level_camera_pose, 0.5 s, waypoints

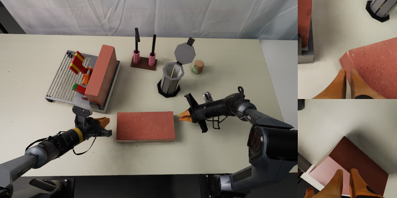R 176 773 273, -66 75 4, 48 46 -75, 11. L -130 758 247, 54 62 58, 84 -39 -36, 8. Camera 847, 5 91 41, 100 -5 0
R544693318434575504548546425011 L468690312554562558584461464008

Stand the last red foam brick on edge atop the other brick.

R545695319433574499541536417000 L469694314562559552579452461006
